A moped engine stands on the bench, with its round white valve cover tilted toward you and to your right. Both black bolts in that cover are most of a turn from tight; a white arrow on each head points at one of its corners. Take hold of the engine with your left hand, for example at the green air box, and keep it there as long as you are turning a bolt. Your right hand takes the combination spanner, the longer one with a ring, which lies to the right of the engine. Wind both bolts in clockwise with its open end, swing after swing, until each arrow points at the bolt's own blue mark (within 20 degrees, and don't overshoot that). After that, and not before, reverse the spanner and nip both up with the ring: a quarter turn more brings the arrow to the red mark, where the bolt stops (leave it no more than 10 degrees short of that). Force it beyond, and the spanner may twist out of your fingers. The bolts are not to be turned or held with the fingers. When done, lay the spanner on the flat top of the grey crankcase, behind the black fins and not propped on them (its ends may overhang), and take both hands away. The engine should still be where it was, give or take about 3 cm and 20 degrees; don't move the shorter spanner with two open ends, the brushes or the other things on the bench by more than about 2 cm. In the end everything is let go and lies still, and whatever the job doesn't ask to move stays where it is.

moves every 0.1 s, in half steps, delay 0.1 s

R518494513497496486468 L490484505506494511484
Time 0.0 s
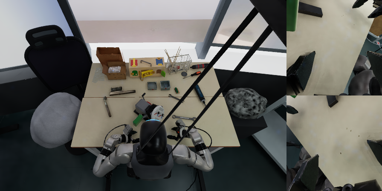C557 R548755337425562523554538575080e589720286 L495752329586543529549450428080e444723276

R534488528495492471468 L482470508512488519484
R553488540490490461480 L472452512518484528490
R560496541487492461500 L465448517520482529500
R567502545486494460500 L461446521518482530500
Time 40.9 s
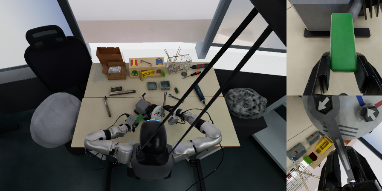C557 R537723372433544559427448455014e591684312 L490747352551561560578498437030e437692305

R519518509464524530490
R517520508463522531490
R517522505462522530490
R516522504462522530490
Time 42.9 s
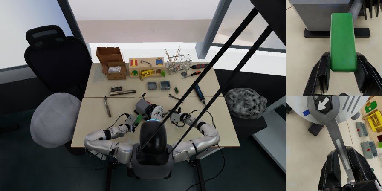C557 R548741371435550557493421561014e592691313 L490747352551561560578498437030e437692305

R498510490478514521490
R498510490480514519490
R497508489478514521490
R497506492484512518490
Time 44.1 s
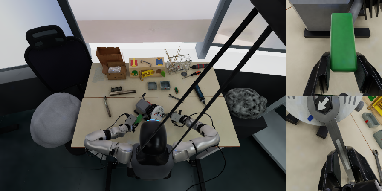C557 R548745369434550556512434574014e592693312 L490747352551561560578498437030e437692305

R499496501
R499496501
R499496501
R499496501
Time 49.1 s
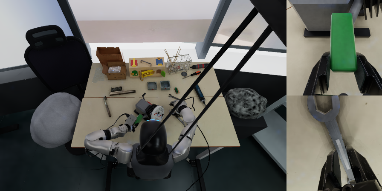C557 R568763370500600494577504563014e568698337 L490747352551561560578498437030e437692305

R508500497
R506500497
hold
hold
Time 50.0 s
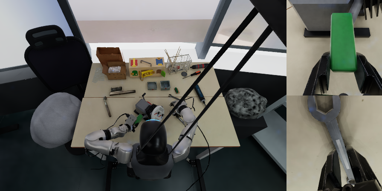C557 R569763370502600494577502563017e568698337 L490747352551561560578498437030e437692305

R500500500500500500524
R500500503501498499506
hold
hold
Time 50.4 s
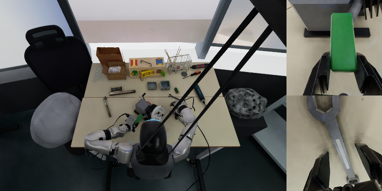C557 R569763370502600493578502563043e569697336 L490747352551561560578498437030e437692305

hold
R514476485504496504500
R526452469509492508500
R516460471506448511500
R488482486503402508500
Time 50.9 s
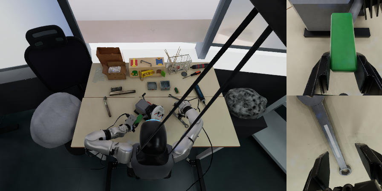C557 R574758367501600497576501565044e575694333 L490747352551561560578498437030e437692305

R483500498500370503500
R494502497499368499500
R494502497499366499500
R496500499499366499500
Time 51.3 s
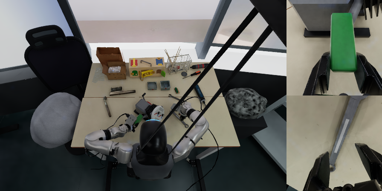C557 R572757367500600497516502599044e580690329 L490747352551561560578498437030e437692305

R497498497499366501500
R499498499500366500500e504516498
R500500497499368501500e496520504
R499498499499368501500
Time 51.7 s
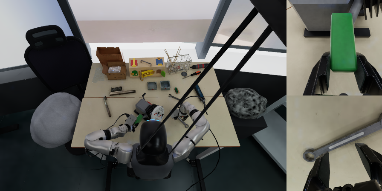C557 R572758366502600497441503580044e581690328 L490747352551561560578498437030e437692305

R494492503500368503500
R501494496497370500500
R504494493496372499500
R511496491497374494500
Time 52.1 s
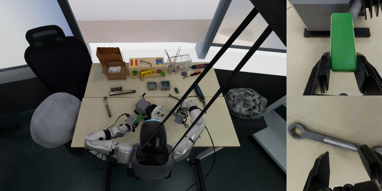C557 R569758367500600500401500513044e577692332 L490747352551561560578498437030e437692305

R514496494500372494500
R507498498500368497500
R507502498498412496500
R504504496497456497500
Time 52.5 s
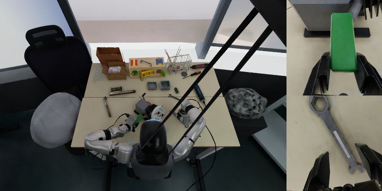C557 R571757366501600501417501444044e576689332 L490747352551561560578498437030e437692305

R500502497499490499500
hold
hold
hold
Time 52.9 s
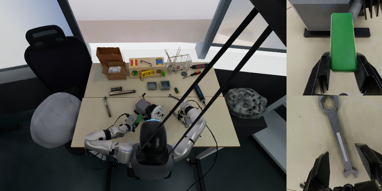C557 R571758365502600500425501434044e576688332 L490747352551561560578498437030e437692305

hold
R497508500
R497516500501502501500
R496522502500504503500
R494518503
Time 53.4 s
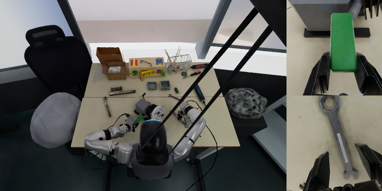C557 R571759365503600500425502434044e576689332 L490747352551561560578498437030e437692305

R497514503e486498509
R499516501e488494508
R500518497
R504518496
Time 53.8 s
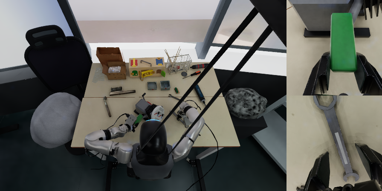C557 R570761366501600501424501435044e575689333 L490747352551561560578498437030e437692305

R503514497
R503510497500502500484
R501506499500502500484
R501504499500502500490
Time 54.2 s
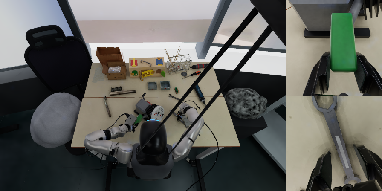C557 R570763366502600501424502435033e574690334 L490747352551561560578498437030e437692305

R501504499
R500504497
hold
hold
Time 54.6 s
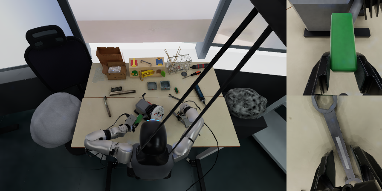C557 R570763366502600501423502436028e574690334 L490747352551561560578498437030e437692305

R500500500499500501472
R500500500499500501472
R500500500499500499485
R501500499499498499487
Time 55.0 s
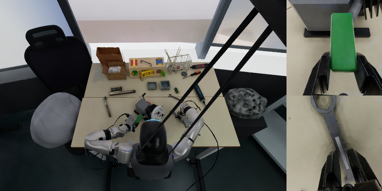C557 R570763366501600501423501436014e574690334 L490747352551561560578498437030e437692305

R501500499499498499487
R501500499500498500487
hold
hold
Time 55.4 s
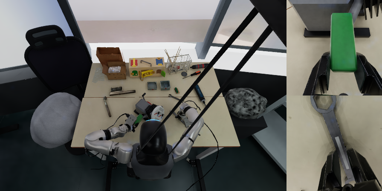C557 R570763366501600501424501436014e574690334 L490747352551561560578498437030e437692305

hold
hold
R494474497
R487446496
R474418495510502512490
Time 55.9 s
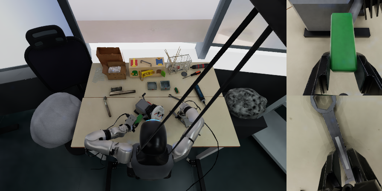C557 R570761365502600500424501435014e575688332 L490747352551561560578498437030e437692305

R461412492521500525490
R450410489528498534490
R435412491530494538490
R429410494531494540490
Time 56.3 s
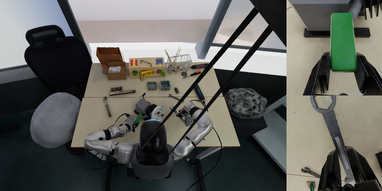C557 R566746363489599512422499437014e582680324 L490747352551561560578498437030e437692305

R426410495533494538490
R422410496533494538490
R422408496533494538490
R421408498534494540490
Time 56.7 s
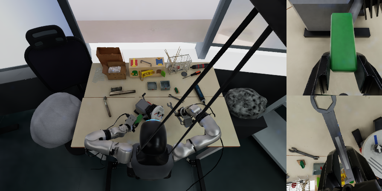C557 R557732361469591528424494436014e588676313 L490747352551561560578498437030e437692305

R421408498534496540490
R416410499534496540490
R414410502534496540490
R410416507536496541490
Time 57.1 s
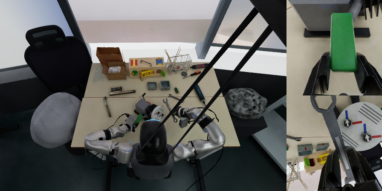C557 R545718360451575543426490434014e590676306 L490747352551561560578498437030e437692305

R406420511536496541490
R427442514530498533490
R452464513521498525490
R474478514516500518490
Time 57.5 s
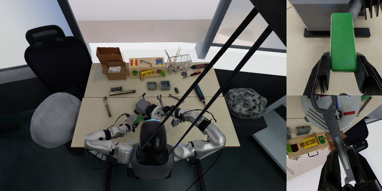C557 R532709361437557553429487430014e591676305 L490747352551561560578498437030e437692305

R479484514515500516490
R479486514515500514490
R479486514515500514490
R482486511512500511490
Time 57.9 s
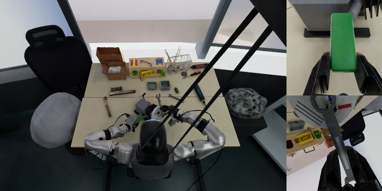C557 R529708363433548556430485430014e591677306 L490747352551561560578498437030e437692305

R490486507509500508490
R493486505506500505490
R496488504
R497490503
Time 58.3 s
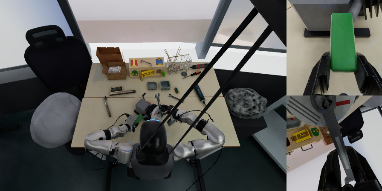C557 R528708364432545558431486429014e591677307 L490747352551561560578498437030e437692305

R497490503
R497490503
R497492503
R499494501
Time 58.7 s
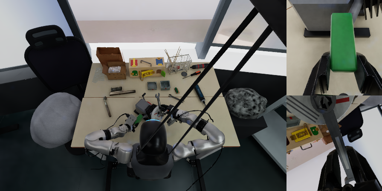C557 R527707364431543558431485429014e591677307 L490747352551561560578498437030e437692305

hold
hold
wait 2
R496504504499500499490
R492506509
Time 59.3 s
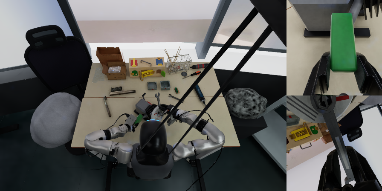C557 R527707364431543558431486429014e591677307 L490747352551561560578498437030e437692305

R493506510497502497490
R498504509
R499502507
R496502504
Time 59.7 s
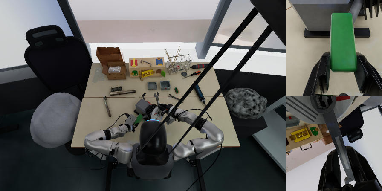C557 R526708365432544558431486429014e590677309 L490747352551561560578498437030e437692305

R497502506
R497502503
R499502504
R499502504
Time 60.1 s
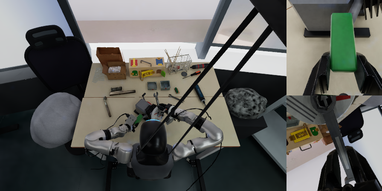C557 R525708366432544558431486429014e589677310 L490747352551561560578498437030e437692305

R499504504
R497504506
R497506506
R497504506
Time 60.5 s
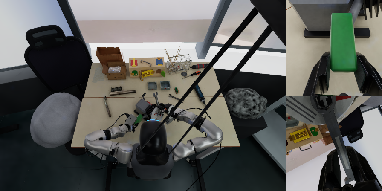C557 R525708366432544558431486429014e589677311 L490747352551561560578498437030e437692305

R500502503
hold
hold
hold
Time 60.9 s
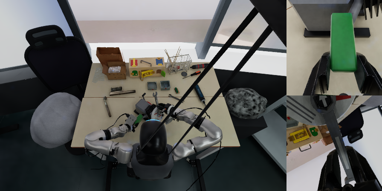C557 R524708367432544558431486429014e589677312 L490747352551561560578498437030e437692305

R502502504496502504490
R500504508493506507490
R508506515482512516490
R513508518475516521490
R519508518468518525490
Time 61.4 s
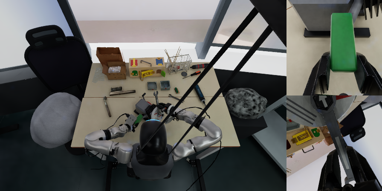C557 R525709368432544558429478433014e589677312 L490747352551561560578498437030e437692305

R521510519467520527490
R522512517467522527490
R520512516467522527490
R522514515467520527490
